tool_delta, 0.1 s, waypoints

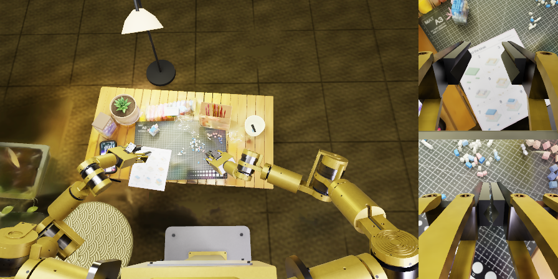R -20 1356 410, -34 82 46, 81 0 58, 2. L -308 1256 397, 28 87 41, 83 0 -55, 38. Camera 1379, -1 94 34, 100 2 0

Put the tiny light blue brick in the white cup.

R501500498499500500498 L500501501500500500502
